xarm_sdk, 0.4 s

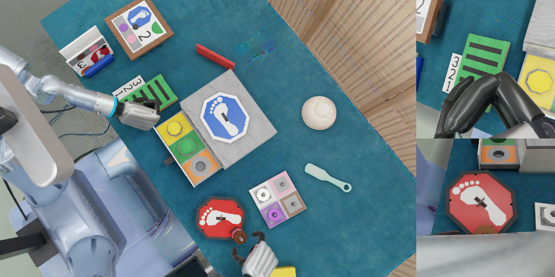R 321 -319 106, -5 71 -70, 100 4 -4, 61, tips -26 81 130, -41 129 148, -39 76 93, -50 75 74, -64 75 60. L 328 182 136, 35 37 -86, 28 -92 -29, 32, tips 12 93 122, 34 117 149, 30 71 85, 43 79 70, 57 75 56. Camera 304 -154 1217, 10 14 -99, 82 -58 0
right.set_servo_cartesian([321.0, -318.9, 105.9, -176.9, -45.5, 89.9])
right.set_gripper_position(487)
right.move_thumb(-25.9, 81.1, 130.3)
right.move_index(-41.4, 128.9, 148.4)
right.move_middle(-39.1, 75.9, 92.6)
right.move_ring(-50.3, 75.3, 73.7)
right.move_little(-64.1, 75.0, 59.5)
left.set_servo_cartesian([328.1, 181.5, 136.2, -161.6, -25.1, 8.8])
left.set_gripper_position(259)
left.move_thumb(11.6, 93.3, 122.2)
left.move_index(34.0, 117.0, 149.1)
left.move_middle(29.6, 71.4, 85.3)
left.move_ring(42.5, 78.6, 69.8)
left.move_little(56.5, 74.9, 56.3)

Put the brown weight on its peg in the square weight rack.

right.set_servo_cartesian([318.0, -307.8, 59.3, -176.8, -45.6, 89.9])
right.set_gripper_position(450)
right.move_index(-41.4, 129.0, 148.4)
left.set_servo_cartesian([328.3, 182.2, 136.4, -161.5, -25.2, 8.8])
left.set_gripper_position(318)
left.move_thumb(11.4, 93.6, 121.6)
left.move_index(33.9, 116.3, 148.9)
